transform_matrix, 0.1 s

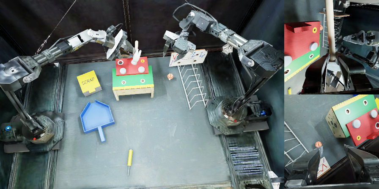R 255 -187 216, -29 42 -86, 44 86 27, 50. L 270 -21 242, -6 -82 -56, 20 -56 80, 14. Camera -287 -20 983, 42 -2 -91, -9 -100 -2
right matrix: -0.850 0.439 -0.292 0.255 0.297 0.856 0.423 -0.187 0.436 0.272 -0.858 0.216; gripper: 0.050
left matrix: 0.978 0.196 -0.064 0.270 0.059 -0.563 -0.825 -0.021 -0.198 0.803 -0.562 0.242; gripper: 0.014

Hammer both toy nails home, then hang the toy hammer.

right matrix: -0.850 0.439 -0.292 0.255 0.297 0.856 0.423 -0.187 0.436 0.273 -0.858 0.216
left matrix: 0.921 0.367 -0.128 0.274 0.095 -0.534 -0.840 0.014 -0.377 0.762 -0.527 0.272; gripper: 0.000
